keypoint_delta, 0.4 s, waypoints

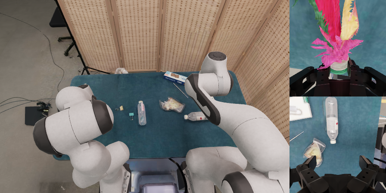R 283 813 501, 2 100 0, 5 0 -100, 85. L -322 1030 416, 9 93 -35, 97 0 24, 30. Camera 1128, -2 84 54, 100 2 0

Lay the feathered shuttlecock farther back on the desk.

L508522607457497479514497500
